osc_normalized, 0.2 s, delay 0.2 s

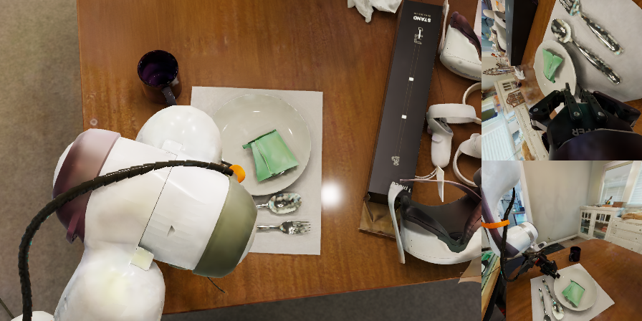R 420 -151 42, 51 -50 -70, -48 51 -72, 22. Camera 15 -216 1390, 31 1 -95, 4 -100 0

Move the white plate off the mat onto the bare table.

[0.000, 0.000, 0.000, -0.007, -0.002, 0.001, 0.54]
